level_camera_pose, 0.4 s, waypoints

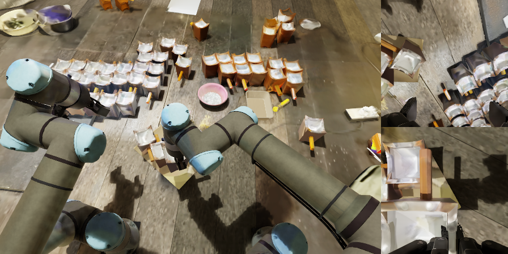R -41 759 351, -2 100 6, 32 6 -95, 11. L -323 594 489, 5 87 49, -84 -23 49, 87. Camera 1009, 1 83 55, 100 -1 0
R490690338498600506532506405011 L419648372505587549416477549087

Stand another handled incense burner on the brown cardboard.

R490712338498600506532506405000
